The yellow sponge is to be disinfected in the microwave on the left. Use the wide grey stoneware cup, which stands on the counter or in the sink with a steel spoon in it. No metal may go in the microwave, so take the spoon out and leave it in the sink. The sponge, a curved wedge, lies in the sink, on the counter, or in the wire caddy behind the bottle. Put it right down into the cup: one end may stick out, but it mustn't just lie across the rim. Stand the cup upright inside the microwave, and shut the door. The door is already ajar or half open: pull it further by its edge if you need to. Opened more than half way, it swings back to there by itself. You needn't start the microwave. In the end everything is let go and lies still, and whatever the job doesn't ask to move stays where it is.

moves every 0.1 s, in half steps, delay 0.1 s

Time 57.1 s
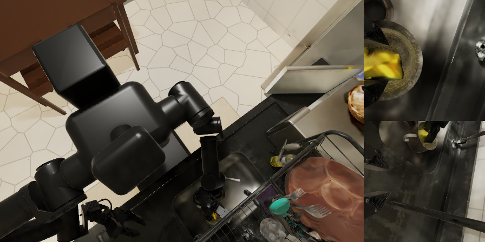C572 R456751200565567463450500414036e354651205 L546798209525590464440485421056e529716314

hold
hold
L497484503
L496466504
L494446508
L494434511
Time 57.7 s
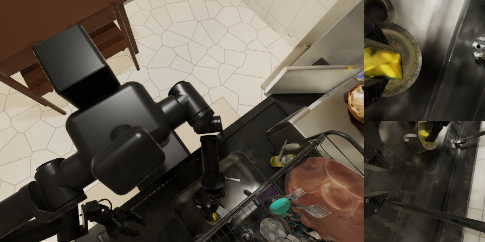C572 R456751200565567463450500414036e354651205 L545792210525590464440485421056e529716316

L491420517
L488412519
L471448522497494491500
L455486523496486484500
L431530523500484486494
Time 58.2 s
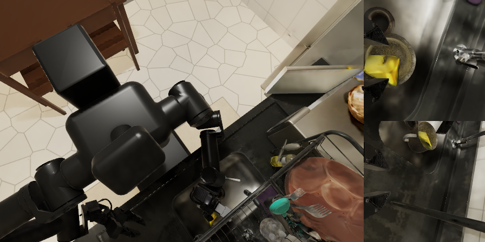C572 R456751200565567463450500414036e354651205 L542777215534587464444488418056e526716321

L432548515500484486494
L436560514500484486492
L437560512502486487494
L456538508503492494500
L463532504500492494495
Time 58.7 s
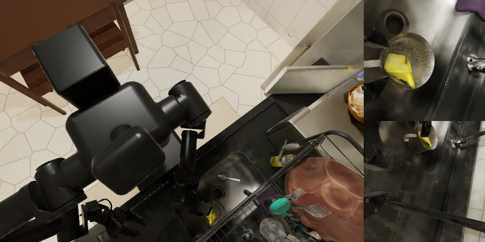C572 R456751200565567463450500414036e354651205 L529788217548582470453495412048e510719320

L473532503498488489500e478502479
L457540507500492492500e480502475
L477520502502498493500
L484514498502496496500
L486514500500494494500
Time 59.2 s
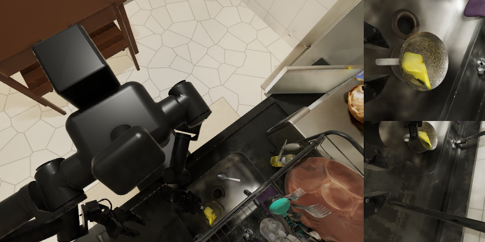C572 R456751200565567463450500414036e354651205 L525794219557578473460498408044e505719316

L482516501499494496500e494500479
L484514501500496497500e503500480
L490510498500498494500
L492510500500496494500
L486512500
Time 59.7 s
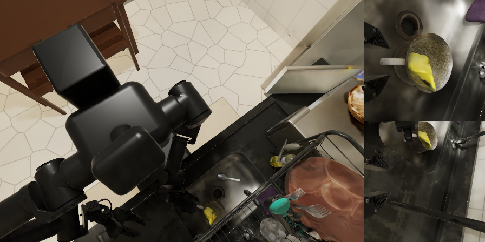C572 R456751200565567463450500414036e354651205 L522798219561575475464499407044e503719312

L487510498500498497500e499500482
L493504498e506500486
L499500496
hold
hold
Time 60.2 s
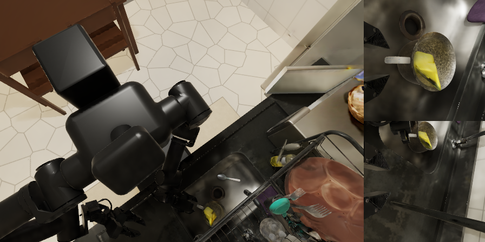C572 R456751200565567463450500414036e354651205 L521799219562574476464500407044e503719310

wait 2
L507512499500502500495
L514524498500504500495
L528536495500504500491
L537544490500502500494
L540542487500500500490e521498464
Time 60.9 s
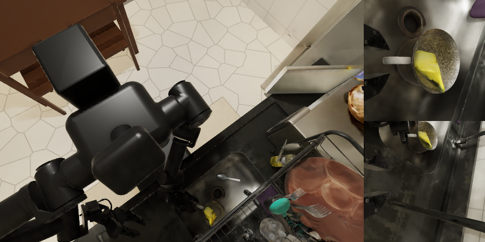C572 R456751200565567463450500414036e354651205 L525806218561575474462500408037e504719308

L534536484500500500493e520496460
L529520481499502496491
L522516488500500497494
L510506488500500500493
L513498491e523498489
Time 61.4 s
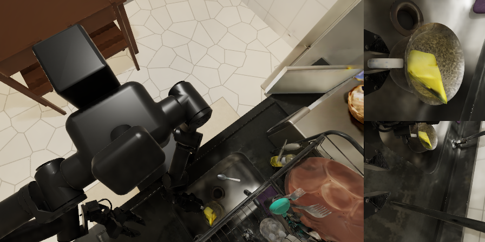C572 R456751200565567463450500414036e354651205 L531812216562574475462500408026e507718302

L507496493499500501475e521498494
L507494493499504499477
L503496497499502499485
L501498499499500499492
L501498499500500500492
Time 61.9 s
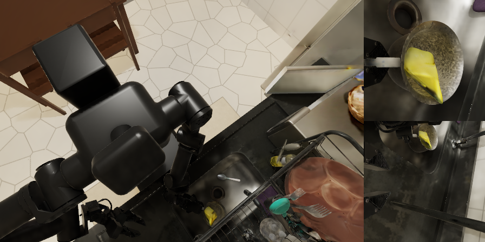C572 R456751200565567463450500414036e354651205 L532812215561575474462500408009e509718301

L501498499500500500492
L500482497
L500468497
L500446494
L499430493
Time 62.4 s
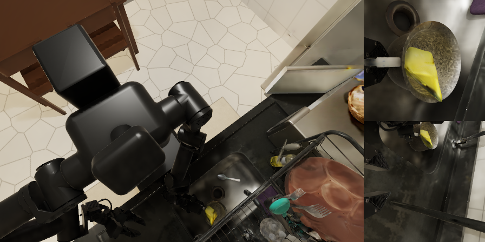C572 R456751200565567463450500414036e354651205 L532807216562575476462501407009e512718304

L499424493
L500426494
L500426494
L500424494
L499422493
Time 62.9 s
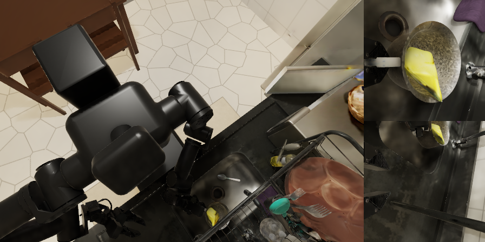C572 R456751200565567463450500414036e354651205 L532789216561575476462501407009e519718310

L500422492
L502422490e500500514
L503420492e477504522
L502452496
L497484497
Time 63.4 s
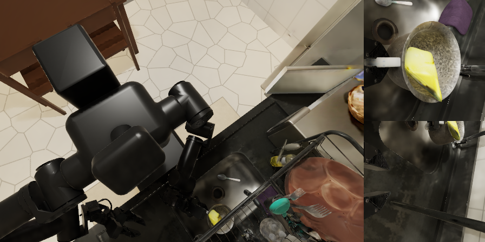C572 R456751200565567463450500414036e354651205 L533773216562575474462500408009e520718313

L499496499
L499494496
L500494494
L500496494
L500496497
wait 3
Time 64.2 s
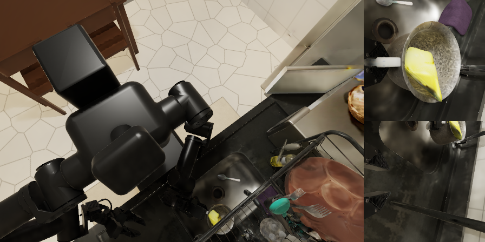C572 R456751200565567463450500414036e354651205 L532772216561575474462500408009e517718315

hold
L505496517500496500492
L509492533500490500492
L512490554500484500492e446504548
L511490570501480501492
L509492577501480504492
L509492577503480503492
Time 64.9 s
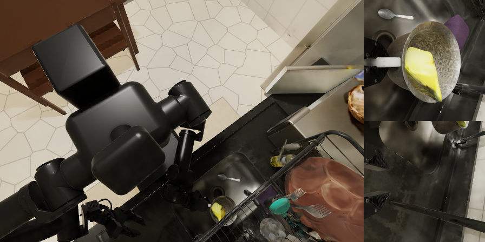C572 R456751200565567463450500414036e354651205 L536768227565574482474499404009e509718324

L513492575503480503492
L510492575501482504492
L516492576501486501492
L517492574501488501492
L522494576503490500492e476480556
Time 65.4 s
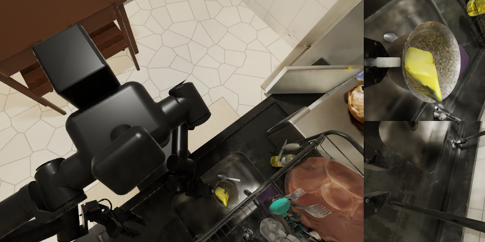C572 R456751200565567463450500414036e354651205 L541765244566574491487499401009e500715336

L523494574501490499492e474476557
L523496574501492501492
L522496573
L527496573501498499492e488466560
L527498573503498500492e480464560
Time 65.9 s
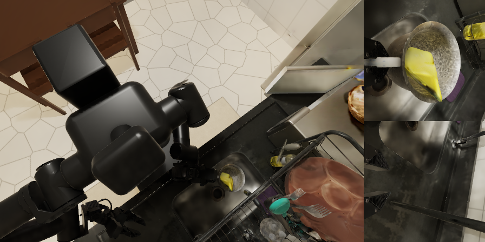C572 R456751200565567463450500414036e354651205 L548762260567574494492499400009e498709350

L524500576
L527498573
L530496573
L530498573e491450558
L532498572501502499492e488446555
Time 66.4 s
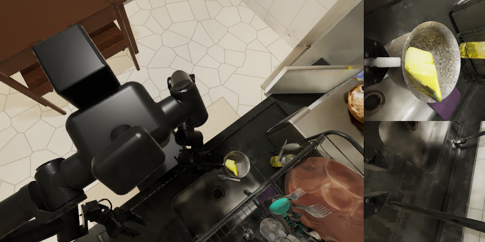C572 R456751200565567463450500414036e354651205 L555761277567574495492500400009e498699364

L529500574
L529498574503502500492
L530496573
L532496572503504500492
L532498572e500436541
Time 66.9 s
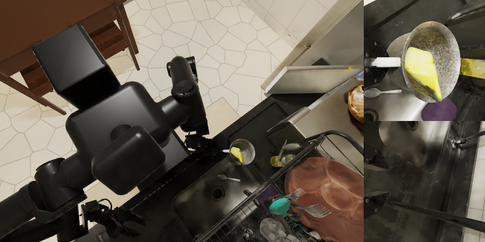C572 R456751200565567463450500414036e354651205 L562761293566574493490500400009e498685376

L533496573503504497492e496436537
L532496575
L530498576
L532498575503502500492
L533498576
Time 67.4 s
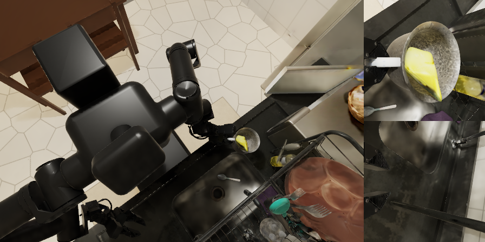C572 R456751200565567463450500414036e354651205 L570760309567574491488500401009e499671384

L534496578504502499492
L534496575504504499492
L536496573
L537498575503504500492e495452510
L539498573504506499492e496456507
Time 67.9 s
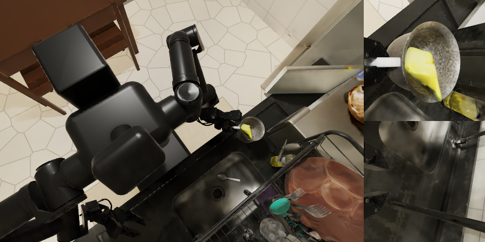C572 R456751200565567463450500414036e354651205 L578760324566574489483500401009e500658388

L540496575504504499492
L540498575503504497492
L546496572503508497492
L547498571503510497492
L550498568503512497492
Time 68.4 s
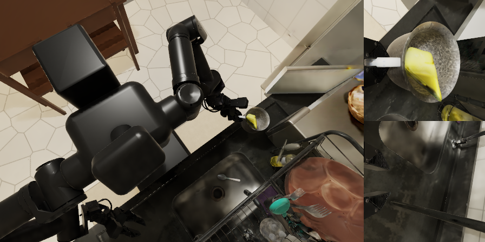C572 R456751200565567463450500414036e354651205 L587760340566574484475502403009e502650389

L553498565503514497492
L553498557503516497492
L549498547503516497492
L543498537502514496492e516504499
L530496524502506496492e504506499
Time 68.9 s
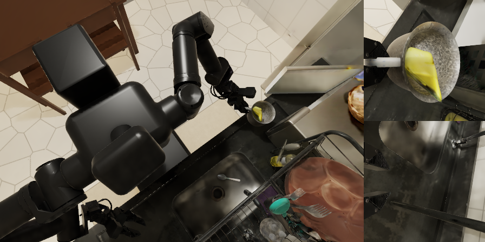C572 R456751200565567463450500414036e354651205 L597761351563574475460503408009e507647389

L526496519500504497492
L525496518499506499492
L528496521500506497492
L526494516502504496492
L525494512500504497492
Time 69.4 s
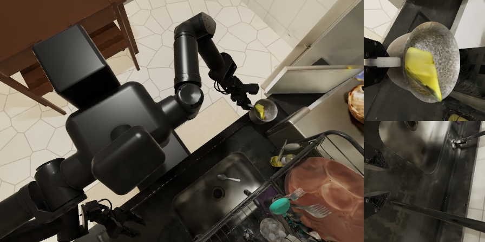C572 R456751200565567463450500414036e354651205 L601762355561574472455504411009e509648389

L524492511499504496492
L524492511499504496492
L522494512500504497492
L517494509
L515492505
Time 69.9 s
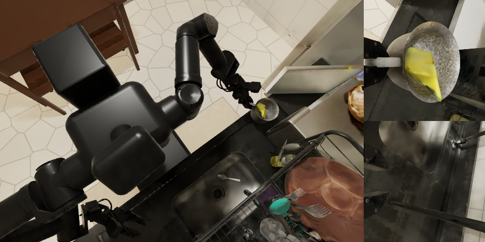C572 R456751200565567463450500414036e354651205 L603762357560574470451504413009e511648389

L511492503
L511492503
L511492503
L511492503
L508494500
L503496500
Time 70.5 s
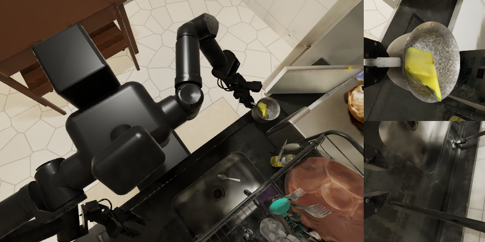C572 R456751200565567463450500414036e354651205 L604762357561573470452504413009e512649389

hold
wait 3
L515498510497500497492
L529498519496502496492
L547500533496502493492
L558498536496502490492
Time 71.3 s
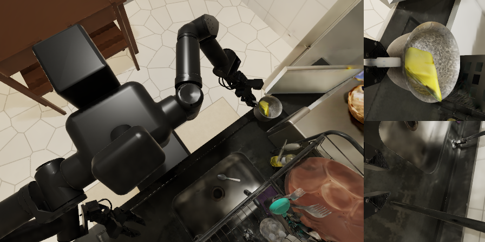C572 R456751200565567463450500414036e354651205 L609761361563571467451503413009e513651388

L564498539495502489492
L562500537495502489492
L566502529496500490492
L569500521495498491492
L573498505495498494492
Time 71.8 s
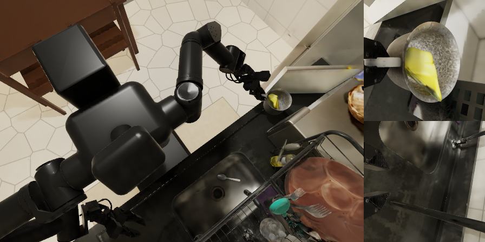C572 R456751200565567463450500414036e354651205 L625760370568564464450504413009e519661386

L577498494497496494492
L574502480497494497492e539536480
L572504471497494497492e537534479
L573498467497492497492
L572498463499492499492
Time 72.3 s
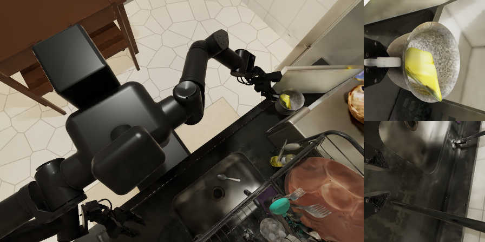C572 R456751200565567463450500414036e354651205 L643760367572561467455504411009e529668381

L568502461500494500492
L569500463500494500492
L571500461499494499492
L571500458
L569500460497498500492
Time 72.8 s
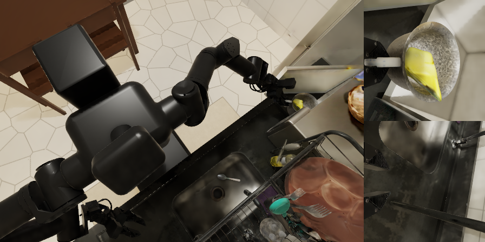C572 R456751200565567463450500414036e354651205 L659761359574561471460505408009e541673374

L571500458499496501492
L571498456
L569496454
L562496455500504497492
L558498454500506497492
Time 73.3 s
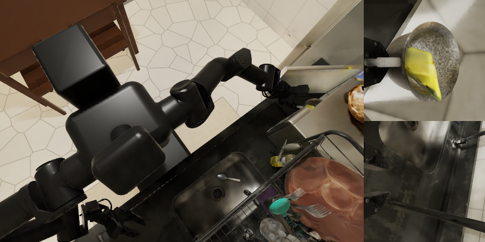C572 R456751200565567463450500414036e354651205 L673763351573562472461504408009e553677363

L548498455499506499492
L541496456497508497492
L531498463497508497492
L526502470
L518504481
